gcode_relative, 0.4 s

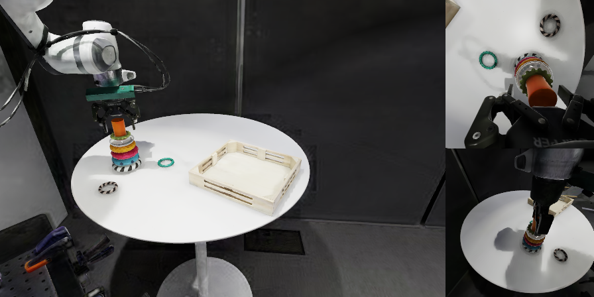R 487 355 144, 1 0 -100, -88 47 -1, 88. Camera 189 -478 520, 61 63 -48, 72 -69 0

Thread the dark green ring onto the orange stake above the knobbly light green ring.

G91 G1 X23.7 Y-37.6 Z44.6 A0.1 B-0.2 C-0.1 S87.6
